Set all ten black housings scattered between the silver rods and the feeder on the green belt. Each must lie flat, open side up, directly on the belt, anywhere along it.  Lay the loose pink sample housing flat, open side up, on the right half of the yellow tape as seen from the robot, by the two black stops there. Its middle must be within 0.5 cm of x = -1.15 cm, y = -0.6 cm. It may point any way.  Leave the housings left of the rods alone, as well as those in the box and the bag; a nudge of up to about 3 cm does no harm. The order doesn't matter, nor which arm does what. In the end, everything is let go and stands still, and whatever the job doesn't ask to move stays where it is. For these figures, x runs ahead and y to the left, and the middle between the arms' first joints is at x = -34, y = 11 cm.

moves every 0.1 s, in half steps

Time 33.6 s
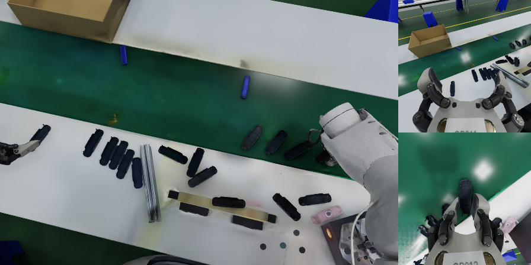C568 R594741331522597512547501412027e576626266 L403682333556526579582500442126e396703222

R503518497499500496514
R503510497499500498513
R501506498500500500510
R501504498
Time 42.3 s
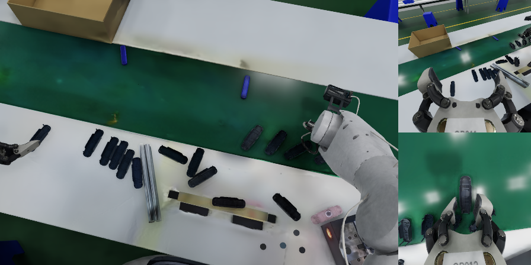C568 R591742350520589541590500456039e575631267 L403682333556526579582500442126e396703222

R502488499
R502474499
R502452501
R502440499
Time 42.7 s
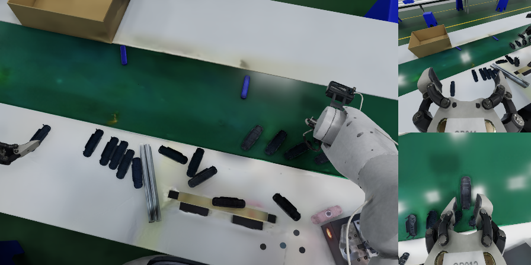C568 R591736350520589541590500457039e575627266 L403682333556526579582500442126e396703222

R502460501
R502486499
R501502496
hold
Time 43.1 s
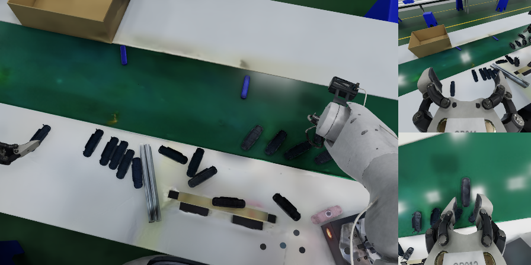C568 R591732350520589541590500457039e575624265 L403682333556526579582500442126e396703222

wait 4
R499500498499496498500e499498498
R495498491499488496500e501490496
R486498479498474492500e502480491
R477498465497462488500e504470484
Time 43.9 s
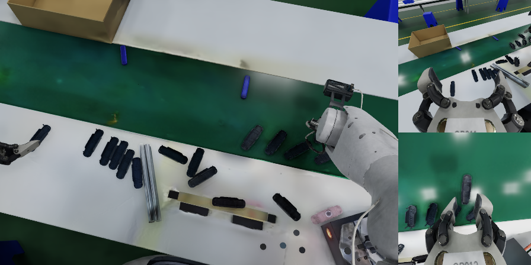C568 R589732348518589543595495469039e575621264 L403682333556526579582500442126e396703222

R467500451493454490500e505464480
R458502435491448490500e503460476
R449504419490442493500e502456472
R440508401484438496500e504454470
